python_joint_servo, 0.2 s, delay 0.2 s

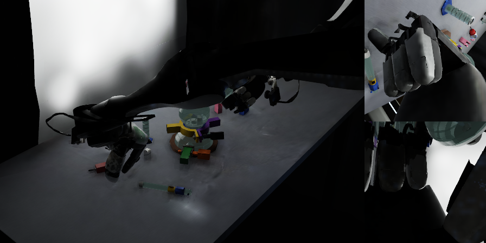R joints -37 -66 44 -96 -30 144, 367 60 185, 34 87 35, -63 -7 77, 62, tips 42 117 70, 45 30 77, 27 74 5, 40 74 -9, 51 73 -27. L joints 49 -71 119 81 -72 21, 472 332 39, -37 5 -93, 24 -96 -15, 33, tips 35 -103 70, 35 -43 71, 12 -75 5, 24 -76 -10, 38 -77 -26. Camera -248 942 737, 56 -66 -51, -76 -65 0
right.servo_j([-0.647, -1.161, 0.761, -1.681, -0.521, 2.509])
right.gripper.move(0.062)
right.move_thumb(0.042, 0.117, 0.070)
right.move_index(0.045, 0.030, 0.077)
right.move_middle(0.027, 0.074, 0.005)
right.move_ring(0.040, 0.074, -0.009)
right.move_little(0.051, 0.073, -0.027)
left.servo_j([0.856, -1.237, 2.083, 1.415, -1.253, 0.374])
left.gripper.move(0.033)
left.move_thumb(0.035, -0.103, 0.070)
left.move_index(0.035, -0.043, 0.071)
left.move_middle(0.012, -0.075, 0.005)
left.move_ring(0.024, -0.076, -0.010)
left.move_little(0.038, -0.077, -0.026)

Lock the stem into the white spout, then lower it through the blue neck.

right.servo_j([-0.647, -1.162, 0.758, -1.683, -0.519, 2.512])
right.gripper.move(0.018)
left.servo_j([0.975, -1.108, 1.793, 1.197, -1.123, 0.455])
left.gripper.move(0.032)
left.move_thumb(0.035, -0.102, 0.069)
left.move_index(0.035, -0.044, 0.071)
